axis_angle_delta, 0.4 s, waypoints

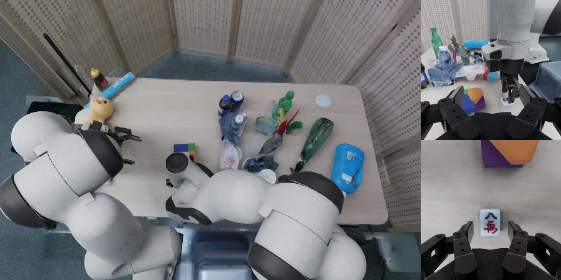R 251 163 46, 0 0 -100, 15 -99 0, 50. L 330 340 214, -10 -96 -27, -99 10 0, 80. Camera 39 54 1104, 37 2 -93, 8 -100 1

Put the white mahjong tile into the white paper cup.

right position: 0.1 0.2 -1.7; rotation: 0.73 -0.67 0.13 0.2; gripper: 5.0
left position: 0.0 0.0 0.0; rotation: -0.99 0.01 -0.17 0.1; gripper: 8.0
